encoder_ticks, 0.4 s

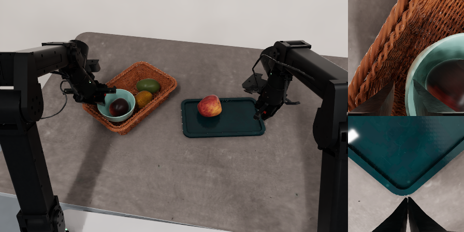R joints 13 128 109 -71 0 -43, 427 -212 63, -1 0 -100, 82 -57 0, 0. L joints 6 114 84 -46 11 6, 420 319 55, 22 -17 -96, -2 -98 17, 19. Camera -135 -2 722, 62 8 -78, 13 -99 0
2197,3502,3288,1246,2050,1564,0,2120,3347,3001,1520,2178,2111,19

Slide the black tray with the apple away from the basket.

2200,3507,3274,1261,2051,1567,0,2126,3326,3021,1475,2180,2117,20
